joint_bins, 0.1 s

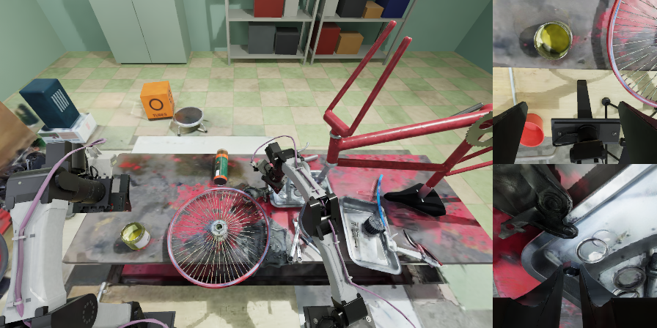R joints 19 150 145 -75 -3 -33, 489 -174 59, 16 12 -98, 79 -62 5, 15. L joints 10 85 111 -89 5 9, 269 371 321, 46 0 -89, 0 -100 0, 87. Camera -51 -5 881, 65 -3 -76, -3 -100 1

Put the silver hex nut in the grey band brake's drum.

130 119 112 146 114 114 0 128 128 128 128 128 128 255
